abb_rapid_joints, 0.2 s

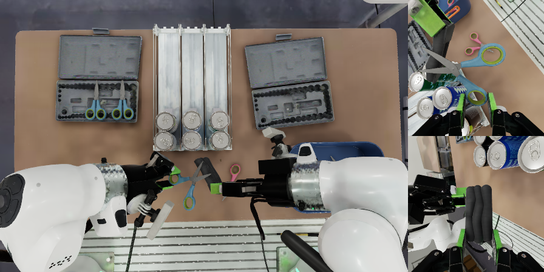R joints 22 -24 5 -142 65 121 -8, 353 -53 243, -8 80 -60, -6 -60 -80, 43. L joints -80 -28 44 -142 -13 140 96, 373 64 198, -1 -56 -83, -83 46 -31, 34. Camera 442 1 856, 5 -3 -100, -1 -100 3
T_ROB_R: MoveAbsJ [21.6,-23.8,4.8,-142.4,64.5,120.6,-8.4], vmax, fine, tool0;
T_ROB_R: g_MoveTo 42.9;
T_ROB_L: MoveAbsJ [-80.0,-28.4,43.6,-142.4,-13.0,140.4,96.2], vmax, fine, tool0;
T_ROB_L: g_MoveTo 33.8;

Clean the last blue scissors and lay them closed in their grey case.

T_ROB_R: MoveAbsJ [21.1,-22.8,3.9,-140.6,63.5,119.1,-8.3], vmax, fine, tool0;
T_ROB_R: g_MoveTo 2.3;
T_ROB_L: MoveAbsJ [-80.0,-28.4,43.7,-142.4,-13.0,140.4,96.3], vmax, fine, tool0;
T_ROB_L: g_MoveTo 0.4;
